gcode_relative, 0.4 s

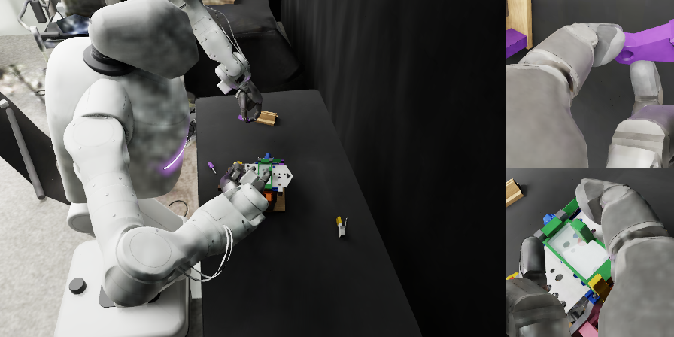R 367 -82 252, 62 78 4, 71 -59 38, 37, tips -48 -72 198, -45 -118 199, -24 -78 97, -5 -82 91, 16 -87 80. L 375 302 125, -24 -37 -90, 70 57 -43, 12, tips -42 84 193, -42 104 193, -25 77 99, -5 79 94, 14 83 85. Camera 259 -829 1058, 8 68 -73, 99 -12 0

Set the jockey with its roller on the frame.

T1 G91 G1 X3.1 Y3.5 Z8.6 A3.8 B4.2 C-1.9 S39.7
T2 G91 G1 X4.4 Y-14.8 Z8.7 A-4.0 B3.3 C3.2 S0.0
